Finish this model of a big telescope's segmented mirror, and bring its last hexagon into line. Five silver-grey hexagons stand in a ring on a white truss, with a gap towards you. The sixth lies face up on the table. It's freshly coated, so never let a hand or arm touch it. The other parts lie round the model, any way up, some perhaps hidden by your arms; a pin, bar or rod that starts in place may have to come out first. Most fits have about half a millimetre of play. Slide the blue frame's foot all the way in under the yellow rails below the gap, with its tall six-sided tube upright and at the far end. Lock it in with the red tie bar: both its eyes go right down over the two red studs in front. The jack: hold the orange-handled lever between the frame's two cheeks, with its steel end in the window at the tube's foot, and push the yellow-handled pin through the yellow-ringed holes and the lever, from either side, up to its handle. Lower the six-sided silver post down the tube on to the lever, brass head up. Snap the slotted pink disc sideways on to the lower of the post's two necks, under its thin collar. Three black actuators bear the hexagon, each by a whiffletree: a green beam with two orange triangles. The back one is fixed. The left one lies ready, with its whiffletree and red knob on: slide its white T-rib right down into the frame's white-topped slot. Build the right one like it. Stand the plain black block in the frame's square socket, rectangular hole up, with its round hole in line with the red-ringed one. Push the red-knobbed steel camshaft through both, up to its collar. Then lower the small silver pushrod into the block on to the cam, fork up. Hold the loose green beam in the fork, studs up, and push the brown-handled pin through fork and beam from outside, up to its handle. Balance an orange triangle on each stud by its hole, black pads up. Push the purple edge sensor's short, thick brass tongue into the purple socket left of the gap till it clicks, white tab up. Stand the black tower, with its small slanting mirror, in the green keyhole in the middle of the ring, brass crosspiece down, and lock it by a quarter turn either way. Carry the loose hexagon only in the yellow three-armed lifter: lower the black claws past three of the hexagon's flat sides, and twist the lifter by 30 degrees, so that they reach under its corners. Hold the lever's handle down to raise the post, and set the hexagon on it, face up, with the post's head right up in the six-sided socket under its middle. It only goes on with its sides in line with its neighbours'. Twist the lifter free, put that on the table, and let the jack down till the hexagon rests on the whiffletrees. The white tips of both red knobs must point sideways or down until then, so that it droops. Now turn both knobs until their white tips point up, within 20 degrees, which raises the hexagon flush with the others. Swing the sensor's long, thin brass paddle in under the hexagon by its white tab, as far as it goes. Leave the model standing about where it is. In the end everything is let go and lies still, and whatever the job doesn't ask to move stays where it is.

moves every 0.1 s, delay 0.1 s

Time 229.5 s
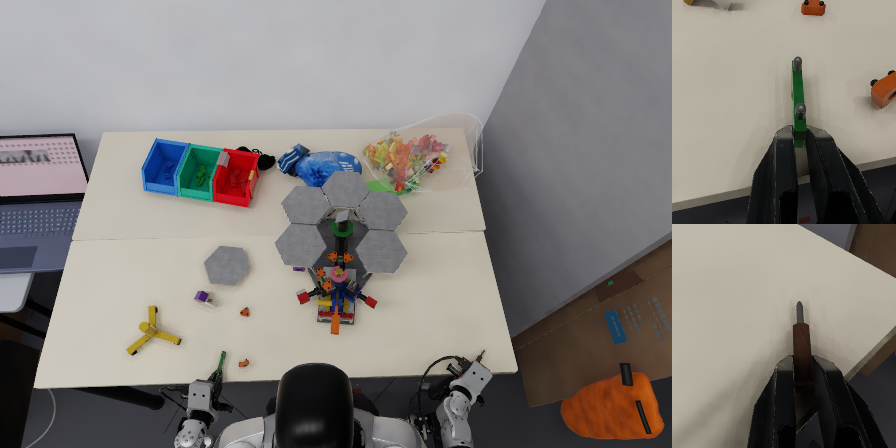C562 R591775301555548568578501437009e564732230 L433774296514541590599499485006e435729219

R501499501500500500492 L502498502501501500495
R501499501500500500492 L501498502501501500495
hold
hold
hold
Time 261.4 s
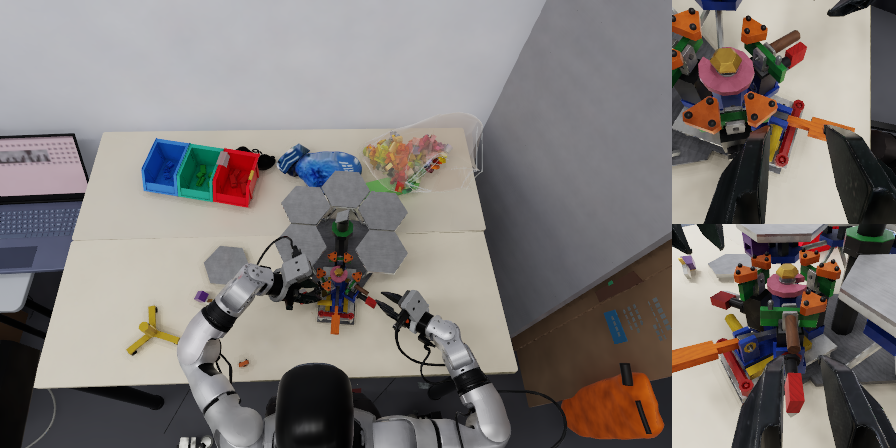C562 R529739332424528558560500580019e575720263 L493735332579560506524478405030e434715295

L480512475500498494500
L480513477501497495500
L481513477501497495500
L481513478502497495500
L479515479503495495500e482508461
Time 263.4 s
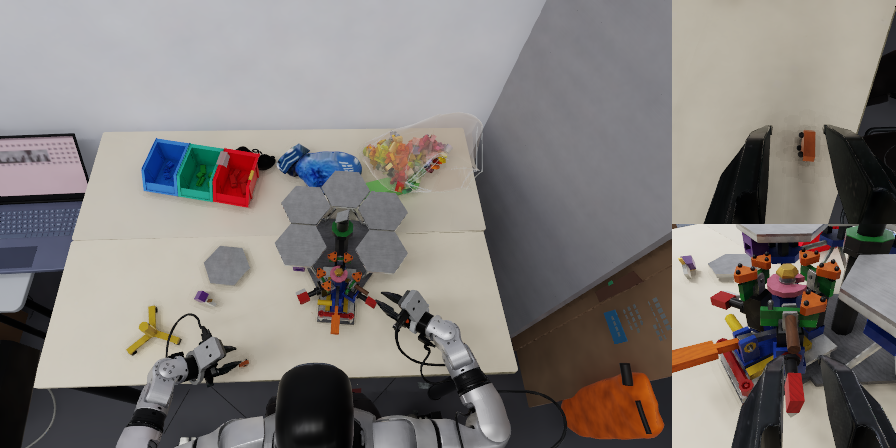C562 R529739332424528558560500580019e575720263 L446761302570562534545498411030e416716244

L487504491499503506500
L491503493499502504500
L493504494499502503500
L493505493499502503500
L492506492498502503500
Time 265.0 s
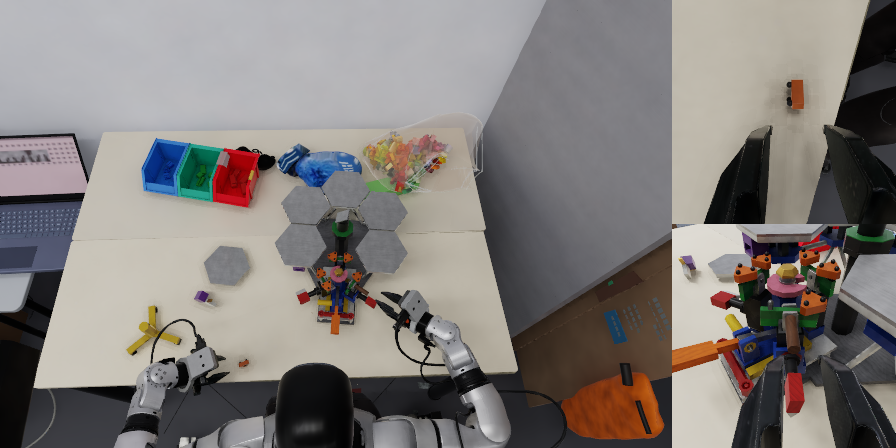C562 R529739332424528558560500580019e575720263 L439764297566570528538501407030e416715243

hold
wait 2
L506506502500500501500
L511511504500500502500
L510511503
L510511502
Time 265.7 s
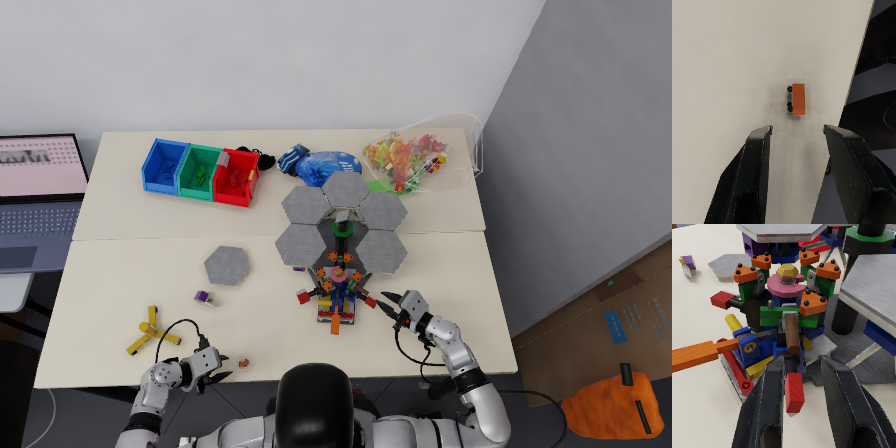C562 R529739332424528558560500580019e575720263 L441766298566570528538501408030e416716243

L510511502499501502500
L510511502499502502500
L508510501498501502500
L507509501
L506507500
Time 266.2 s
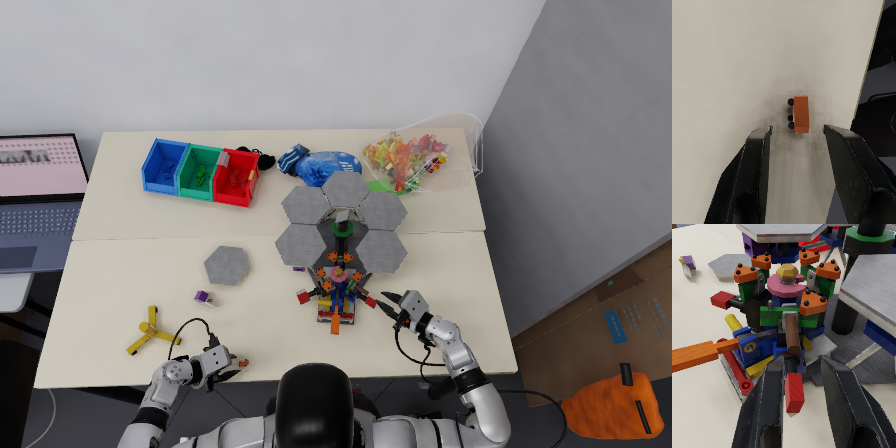C562 R529739332424528558560500580019e575720263 L445769299565571527538501407030e416717246

L506507501
L506506501
L506506501
L504505500
L503503500
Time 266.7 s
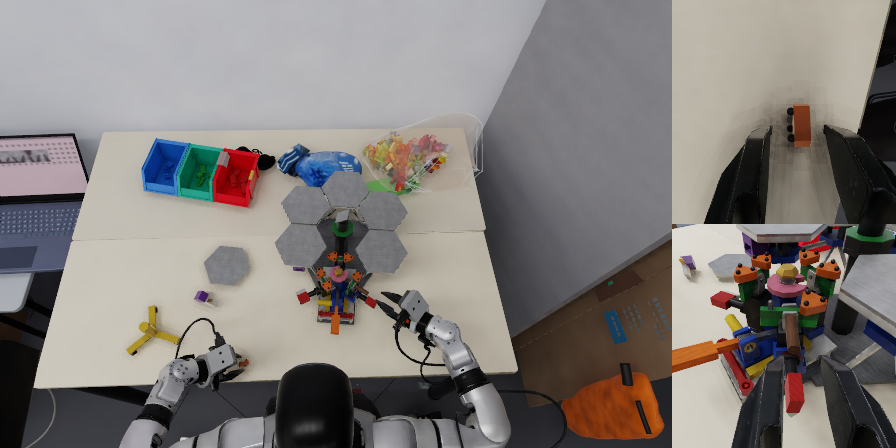C562 R529739332424528558560500580019e575720263 L447772300565571527538500407030e415719247

L502501500500501500470
L501501500500501500470
L501500500500501500484
L500500500500501501488
L501500500500501501488
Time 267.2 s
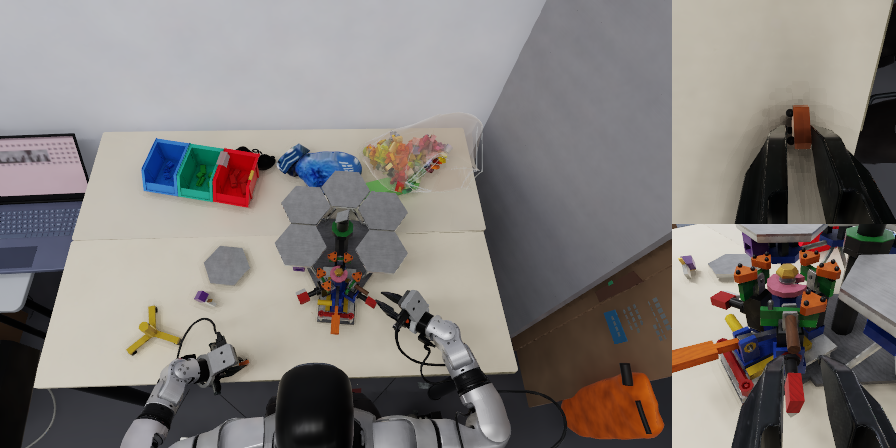C562 R529739332424528558560500580019e575720263 L447772300565571526538500407012e415719247

L501500500500501501488
hold
hold
hold
hold
R492496495499492504516 L500494500
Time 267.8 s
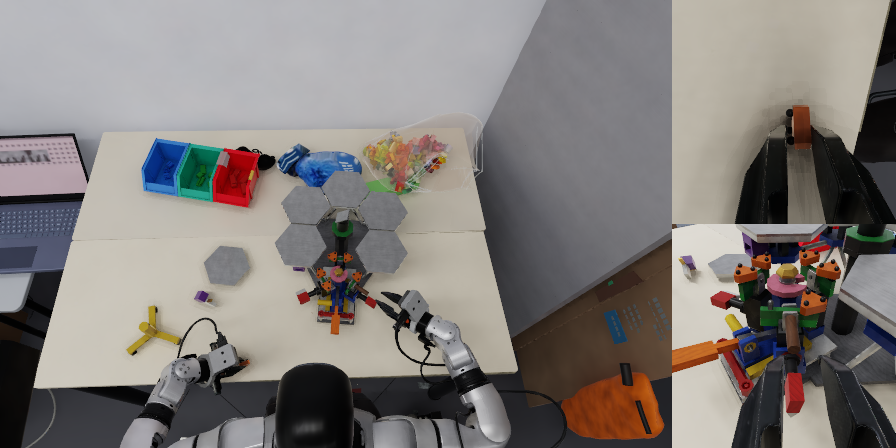C562 R529739332424528558560500580019e575720263 L448772300565572526537500407012e415719248

R484492491498485507516 L500488500
R479492488497481509509 L500482502
R479494486496480508500 L501479503
R479495485496479508500 L509477507508503497490
R480496485496478507500 L516474512516506495490
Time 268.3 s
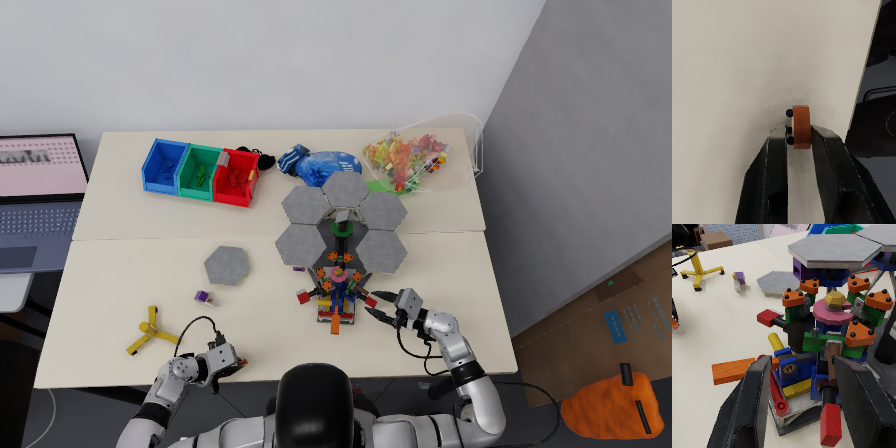C562 R521735328410520538540506592035e574723267 L447768300564573525536501407012e415716247

R480497485496478506500 L522474514520509494490
R481499485496478505500 L523476513521510495490
R482500485495478504500 L525477512520511495490
R483499485496478503500 L525479510519512495490
R484500485496478502500 L526480507518512495490
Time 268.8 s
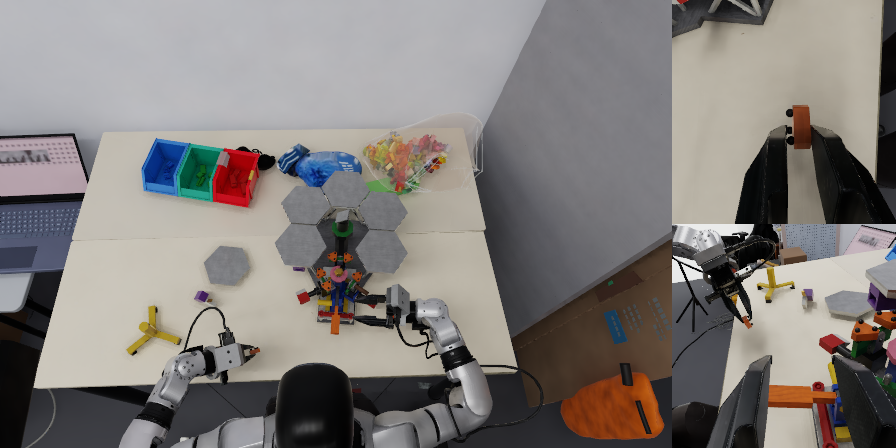C562 R513731322401512505506512599035e570726276 L457757305572560533523525406012e415718247

R484501485497478502500 L526481506518512495490
R485501485497478501500 L526481505518512495490
R485502485497477501500 L525482505518512495490
R483503488497485500500 L525483503517513495490
R481504491498492499500 L524483502517513495490
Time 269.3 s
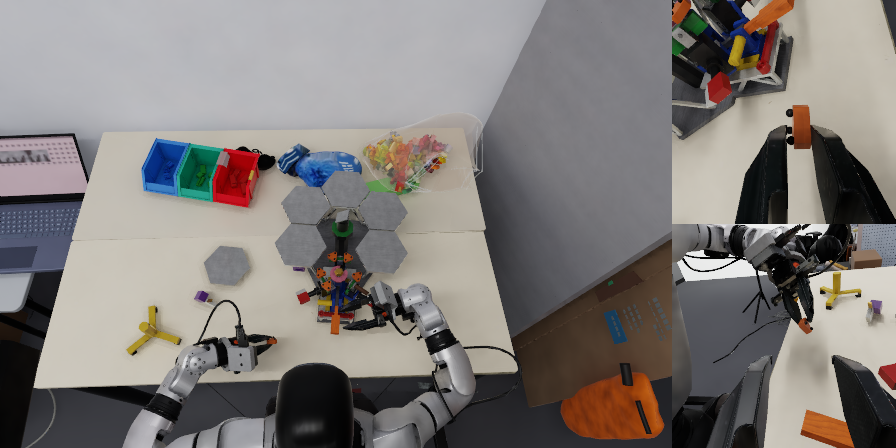C562 R506730316404508473474514595035e564728284 L468749309582547534507550414012e416722251

R487503493499497499500 L523484502517513495490
R491501496 L522485502517513496490
R496500498 L522486502517513496490
R497500498e502494502 L521486501517513497490
R497500498e502493502 L521487501516513497490
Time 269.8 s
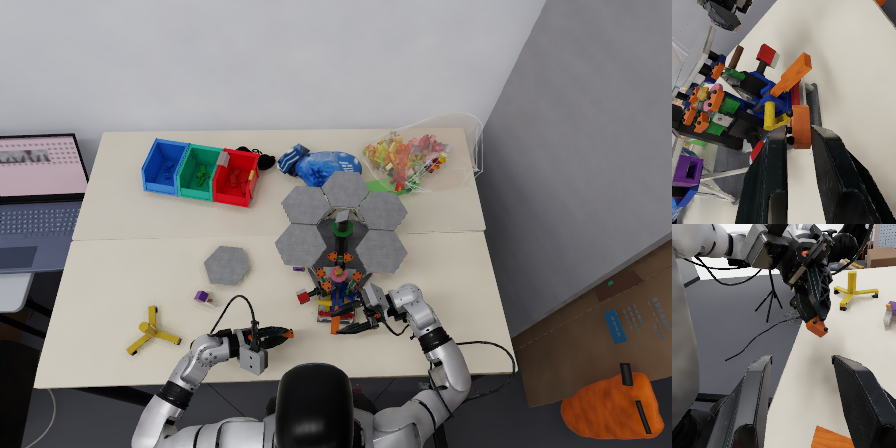C562 R503732314405508469470516594035e563729286 L478741311590533528495572431012e417729259

R497498498 L521488501516514498490
R498499499 L521489500516514498490
L520491499515514499490
L513494499510510499490
L511495498508509500490
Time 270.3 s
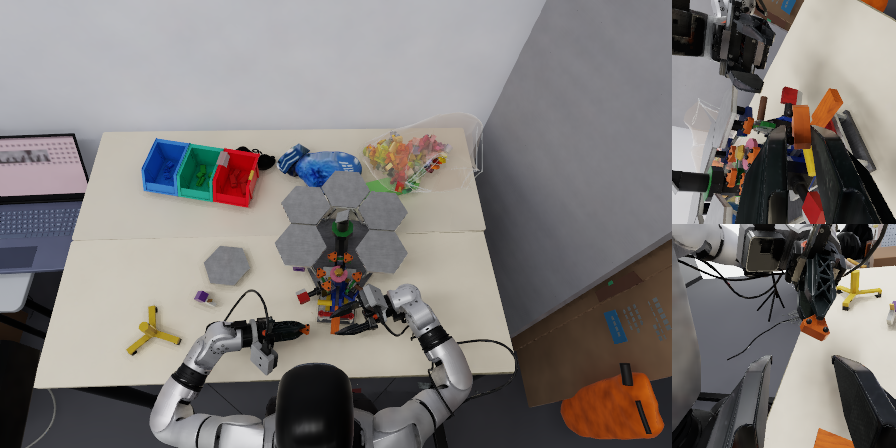C562 R502732313406508467469516594035e563728286 L487735312595526517484587453012e421734268

L511495498508509500490
L513493499509509499490
L509495499507507499490
L508496499506506499490
L508496498506506499490
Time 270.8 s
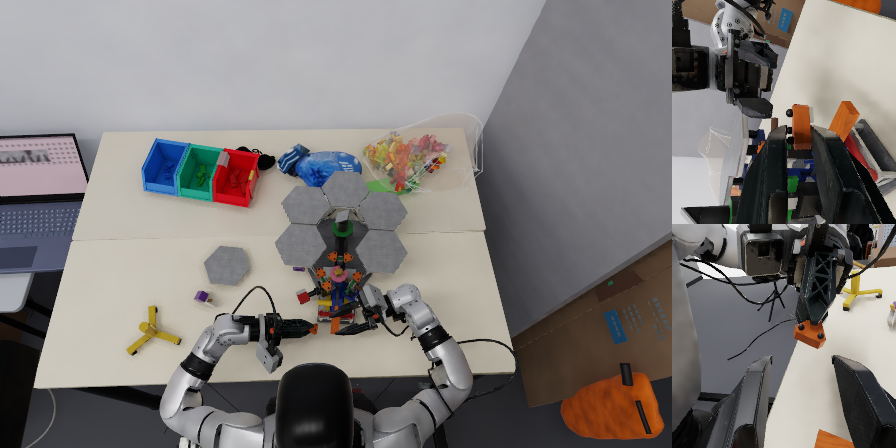C562 R502731313406508467469516594035e563728286 L491733312596526509479591466012e424736274

Re502494501 L509495498506507499490
Re502494501 L509496498506507500490
L508495499506507500490
L506497499504504499490
L503497499502502499490
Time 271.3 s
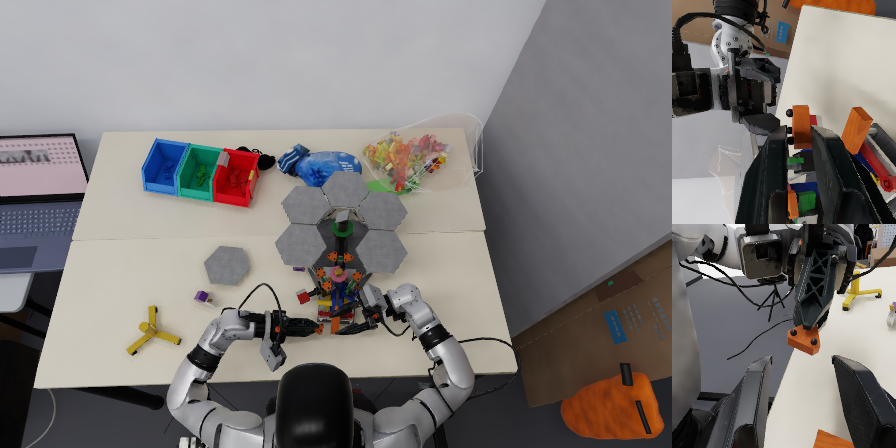C562 R502731313406508467469516594035e564726287 L494732312596526503475594475012e426736278

L502497499
L502497498
L502497498
L502497499
L501497499
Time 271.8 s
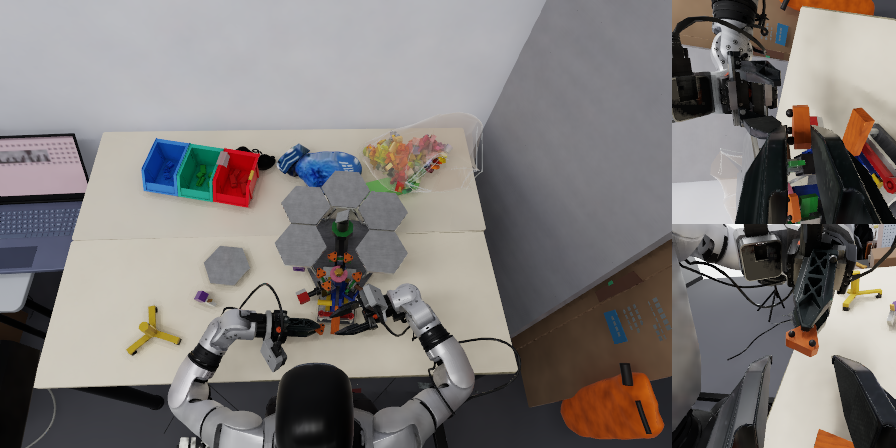C562 R502731313406508467469516594035e564726286 L495732312596526502475594477012e427736278

L501497500
L501498500
L501498500
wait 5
R494500499
R488501498
R485501496
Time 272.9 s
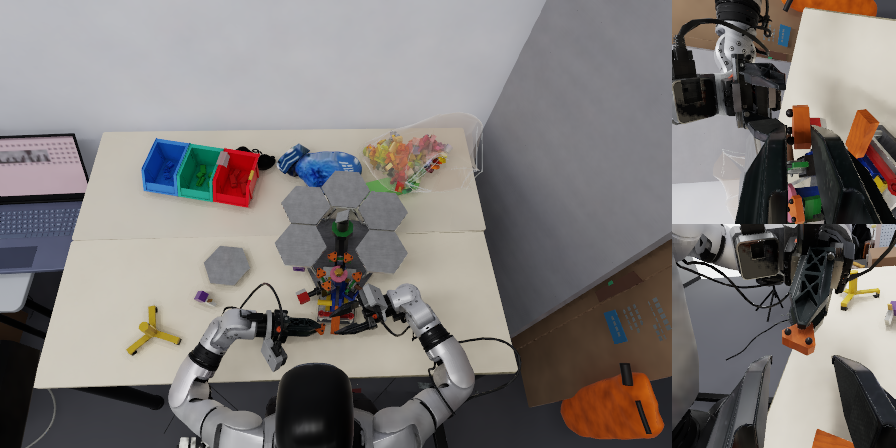C562 R501731314406508468470516594035e564726287 L495732312597525502476594477012e427736279

R487502495
R490502495
R491502496
R491502496
R491502496
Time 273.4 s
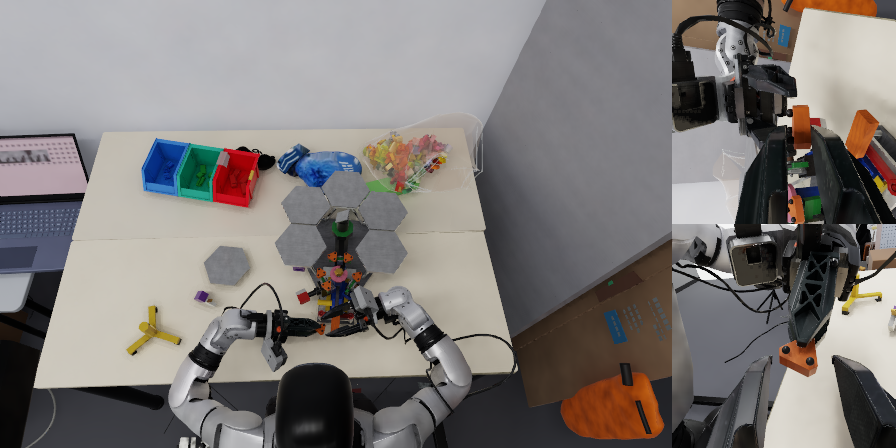C562 R497732312405507468470516594035e563727287 L495732312597525502476594477012e427736279

R491501496
R494501496
R497501497
R499502498500500500466
R499502499500500500466
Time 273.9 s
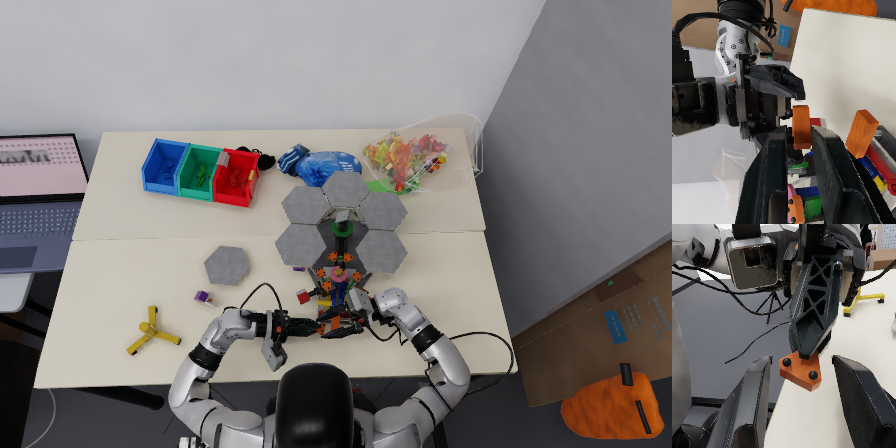C562 R495732311406507468469516594028e562728288 L495732312597526502476594477012e427736279

R499502499500500500480
R499502499500500500480
R499501499500500500480
hold
hold
hold
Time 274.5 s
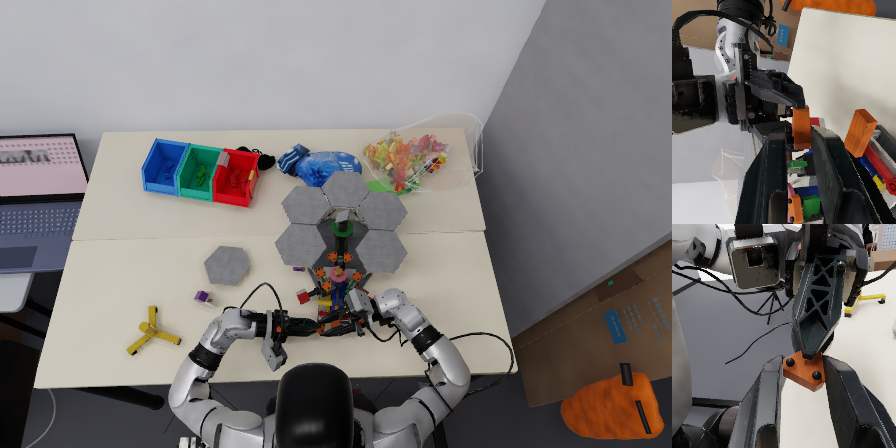C562 R495732311406507468469516594022e562728288 L495732312597526502475594477012e427736279

hold
L500499499500501499514
L500499499500501499512
L500499500500500499508
L499502501
L499502501
hold
